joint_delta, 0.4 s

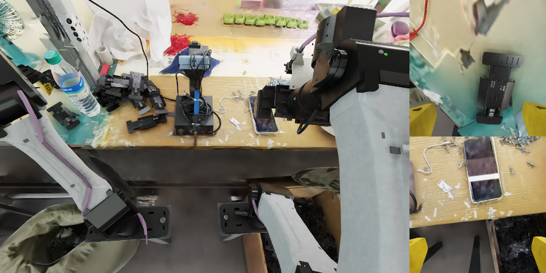R joints -14 49 62 -73 -2 -5, 188 -213 933, 49 -9 -87, -15 -99 2, 90. L joints 41 130 124 -82 -1 -14, 336 466 826, 2 4 -100, 82 -57 -1, 72. Camera -78 -5 1272, 52 -5 -85, -5 -100 3

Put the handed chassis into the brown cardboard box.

R541472485510490490501 L482547500487518488501
